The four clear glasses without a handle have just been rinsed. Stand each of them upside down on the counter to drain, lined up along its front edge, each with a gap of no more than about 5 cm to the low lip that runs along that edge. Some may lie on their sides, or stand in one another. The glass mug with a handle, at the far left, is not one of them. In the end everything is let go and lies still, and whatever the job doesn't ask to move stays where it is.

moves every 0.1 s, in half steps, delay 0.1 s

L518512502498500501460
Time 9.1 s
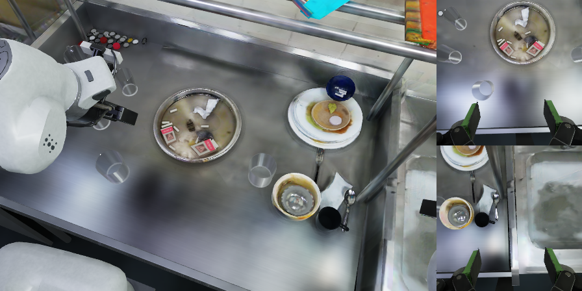C557 R612644308516588545595499468087e550601171 L442644368515587546594501466088e411599220

L534522505496500501460
L558536509494500500460
L579546513491500499466
L588550516491500499483
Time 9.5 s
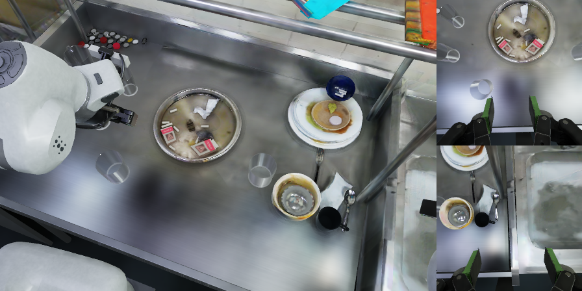C557 R612644308516588545595499468087e550601171 L446647368514589544594502466048e412598222

L591552517489500500489
L591552519489498500500
L593552518489498498500
L572534517492498496500
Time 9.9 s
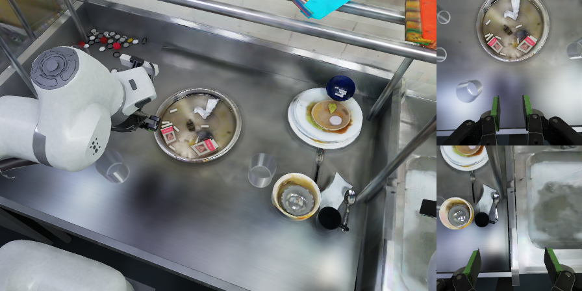C557 R612644308516588545595499468087e550601171 L458655369513591540594502466034e413591229

L572532517492500496500
L576532518492500496500
L587538518490498497500
L573528515493498498500
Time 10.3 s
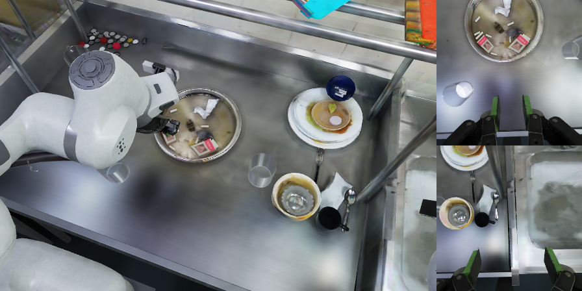C557 R612644308516588545595499468087e550601171 L467662370512593536594501465034e415585237

L576532518493498498500
L581536518490498497500
L589542518490500497500
L573532515492500496500
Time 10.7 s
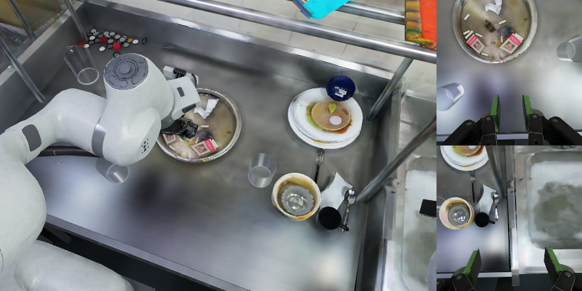C557 R612644308516588545595499468087e550601171 L476668372511594532594501466034e419580246

L576534518490498497500
L581536518490498497500
L591542519490498497500
L575532516492498496500
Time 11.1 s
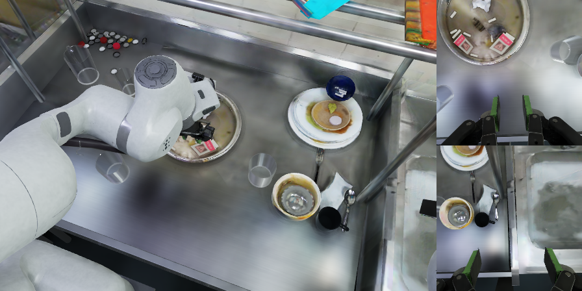C557 R612644308516588545595499468087e550601171 L486674373510595528594500465034e424576255

L577536515490498497500
L580538517490498497500
L589542518490498497500
L572532517493498498500
